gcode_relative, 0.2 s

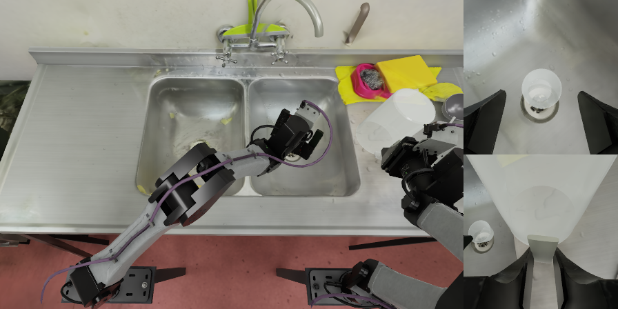R 327 -424 237, 89 -12 -44, -19 -98 -11, 23. L 433 -219 119, 66 -58 -48, -63 -77 7, 86. Camera 51 -2 864, 39 0 -92, 1 -100 0

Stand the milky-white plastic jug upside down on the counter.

T1 G91 G1 X-0.4 Y-0.1 Z-7.7 A0.1 B0.1 C-0.3 S0.0
T2 G91 G1 X-2.0 Y0.0 Z-4.8 A1.2 B0.5 C0.2 S86.9
